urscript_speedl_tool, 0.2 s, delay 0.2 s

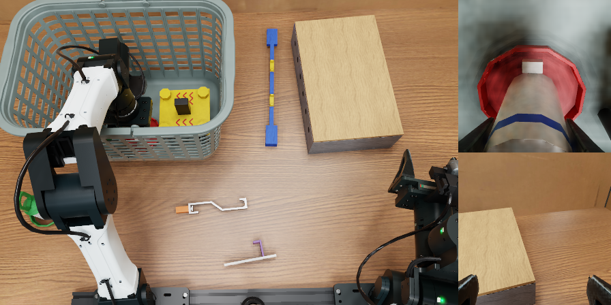R 334 669 222, 19 18 96, 98 0 -20, 76. L -248 835 371, 0 100 0, 100 0 -2, 47. Camera 895, -3 94 34, 100 4 0

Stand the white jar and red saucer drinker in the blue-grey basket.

speedl(in_tool([0.000, 0.000, 0.000, 0.00, 0.00, 0.00]), a=5) # right
rq_move(48) # right
speedl(in_tool([0.000, 0.000, 0.000, 0.00, 0.00, 0.00]), a=5) # left
rq_move(93) # left
